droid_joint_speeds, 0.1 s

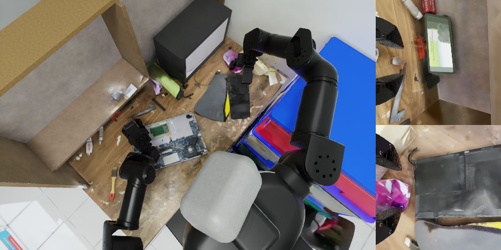R joints -104 -58 152 -61 16 -28 27, 443 -585 30, 16 -16 -97, 73 69 1, 65. L joints -31 24 -55 -96 61 23 54, 570 45 73, 84 -6 -54, -8 -100 -1, 44. Camera 152 40 1092, 22 -19 -96, -66 -75 0

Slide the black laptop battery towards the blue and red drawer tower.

[0.10, 0.08, 0.00, 0.06, 0.02, 0.01, -0.10, 0.29, 0.00, 0.00, 0.00, 0.00, 0.00, 0.00, 0.00, 0.53]
